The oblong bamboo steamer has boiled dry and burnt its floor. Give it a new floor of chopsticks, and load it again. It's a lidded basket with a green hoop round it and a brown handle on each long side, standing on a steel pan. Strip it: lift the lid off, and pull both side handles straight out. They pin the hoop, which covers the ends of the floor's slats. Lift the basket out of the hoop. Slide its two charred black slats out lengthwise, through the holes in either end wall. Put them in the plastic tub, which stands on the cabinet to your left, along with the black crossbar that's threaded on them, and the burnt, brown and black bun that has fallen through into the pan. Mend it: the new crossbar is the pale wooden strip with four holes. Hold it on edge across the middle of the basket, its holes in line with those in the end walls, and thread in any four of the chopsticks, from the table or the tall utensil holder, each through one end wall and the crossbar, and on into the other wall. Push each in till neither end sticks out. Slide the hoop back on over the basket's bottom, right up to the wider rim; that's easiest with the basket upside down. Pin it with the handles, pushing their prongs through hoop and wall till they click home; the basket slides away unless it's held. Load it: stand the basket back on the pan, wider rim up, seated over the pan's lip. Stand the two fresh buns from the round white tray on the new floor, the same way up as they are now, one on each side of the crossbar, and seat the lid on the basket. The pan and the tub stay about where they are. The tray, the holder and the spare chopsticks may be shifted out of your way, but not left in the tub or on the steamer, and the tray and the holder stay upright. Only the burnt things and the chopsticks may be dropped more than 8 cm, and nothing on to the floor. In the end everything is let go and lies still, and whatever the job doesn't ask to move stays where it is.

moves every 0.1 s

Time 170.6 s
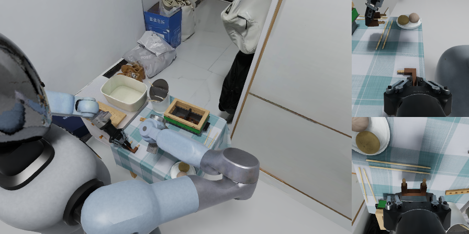C552 R489732403521583551407501538061e541644310 L438749392559574467452499413011e319649394

R484517472 L500502500
R485517472500499500490e499515488 L500502500
R485518472e499516487
R484519471499499501490 L499502500
R486515475 L499502500
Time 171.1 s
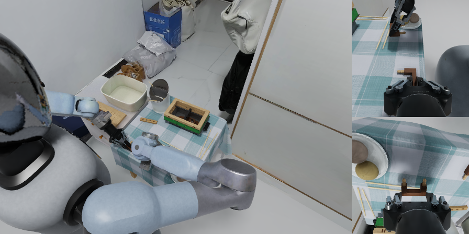C552 R482741390520583551407501536061e540651306 L438749392559574467451499413011e319649394

R491511482 L499502500
R494511488
R496511491
R496511492500499500490
R497509494
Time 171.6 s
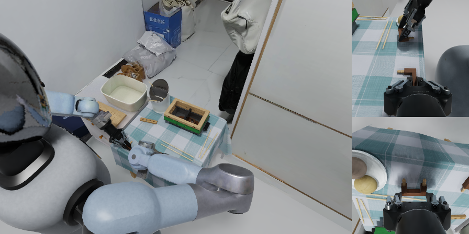C552 R479746384519583552406501535061e539654304 L438749392559574467451499413011e319649394

R499508495
R500506497
R500506498
R500506500
R500507500
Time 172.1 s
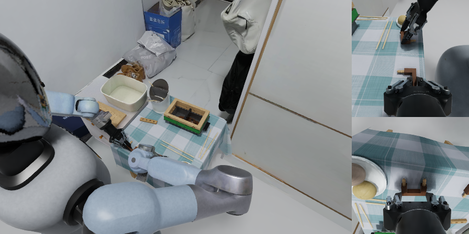C552 R478749383519583551406501534061e539655304 L438749392559574467451499413011e319649394

R500506501
R500504500e499498504
hold
hold
hold
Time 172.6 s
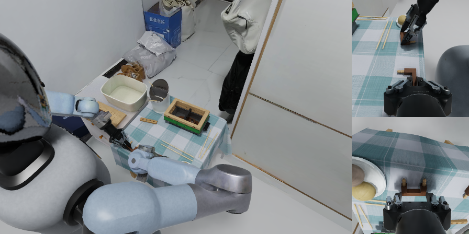C552 R478750383520583552406501535061e539655305 L438749392559574467451499413011e319649394

hold
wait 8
R500502500499500500514 L499502500501500500514
R500502500499500500514 L499502500500500500514
R500501499500500500512 L499501500500500501511
R500500500
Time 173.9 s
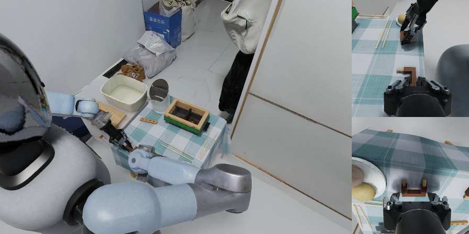C552 R478751383520584551406501534074e539655305 L437750392558574467452500412023e319649394

hold
hold
hold
R501486499500502502500 L501487500
R501472498500503505500 L501475501
R500470500502505511500 L505476512501499501500
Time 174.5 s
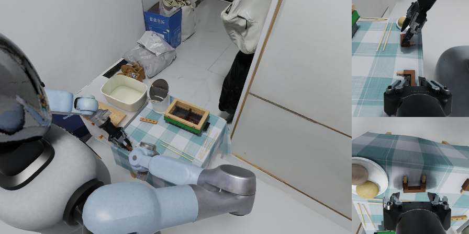C552 R478745382516585550407495538074e541653301 L437745393557575467452499412023e318647394

R498479498503507515500 L508483521502497503500
R500486496502509516500 L510489526503496504500
R498488495502509517500 L511492529503496504500
R499489496503510517500 L511494530502496505500
R499490495502509517500 L510495531502496505500
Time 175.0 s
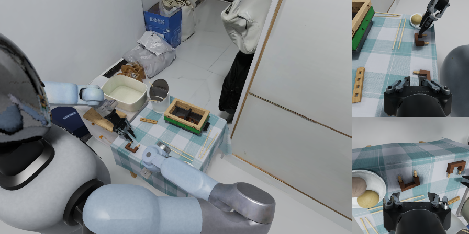C552 R477739380500585552419469550074e545648286 L441741404553581473457498410023e322647398

R499490495502509516500 L511494531503496504500e514508507
R501490495502509516500e501497465 L510495531503496505500e514508507
R499491494502509517500e500498465 L510495529502496505500
R500491494502509516500 L510495530503496505500
R499491495502509516500 L510494531503496505500
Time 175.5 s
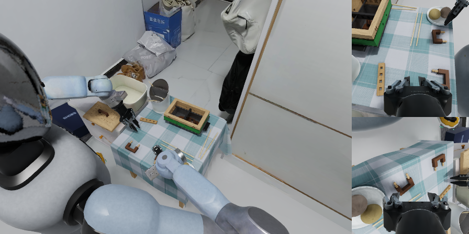C552 R476734377481580557444443561074e546645268 L446739419545587481464498407023e331650402

R500490495502509517500 L510495529502496505500
R501491495502509516500 L509496530502495505500
R502492495501509516500 L509496530503496505500
R501496497501505509500 L506497518502498502500
R503497498501505507500 L505497516501498502500
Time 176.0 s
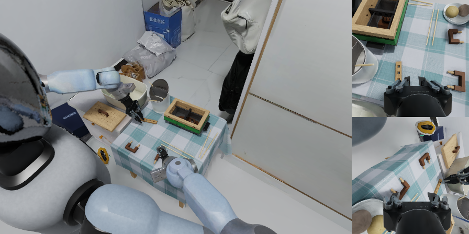C552 R476730375471573562467431565074e545642258 L450737430540591486469499405023e339650407

R499495497501506510500 L504498518501497503500
R502496496501505510500 L507496519502497503500
R501497498501503506500 L503499511e509491507
R502498499500503504500 L502499508501499502500e507490506
R500497499500503505500 L501499511
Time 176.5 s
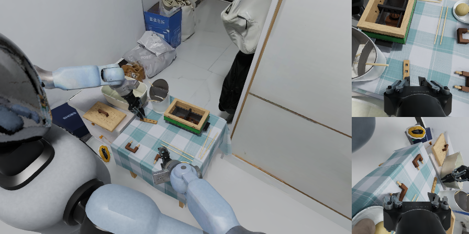C552 R476728373465567566483427566074e545640253 L452736437536593489472499404023e344647410

R501497499501503505500 L503498510501498501500
R501498499501502504500 L502499509
R501499499500502504500 L502499507500499501500
R501498500500502504500 L502498507e508490506
R501498500500502503500 L502499507501499502500e507489506
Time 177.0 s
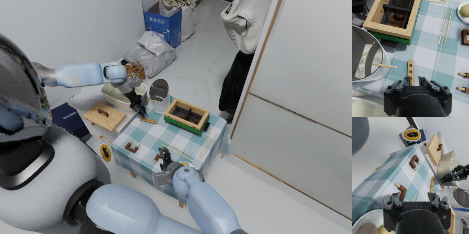C552 R476727373463564568492425566074e544639251 L453736440534593490474499403023e347645412

R501498499501502503500 L501499509
L502499504
L500500503
hold
hold
hold
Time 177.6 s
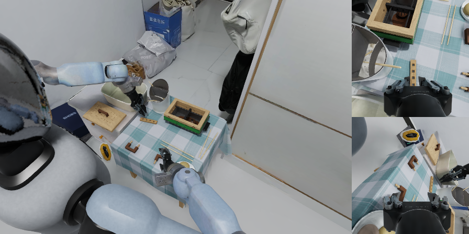C552 R476727372462562569494425565074e544639251 L453736442533594491475500403023e349644413

L504510500500500500512
L507519499500500500512
L505519496499500500508
L502517497
L503515499
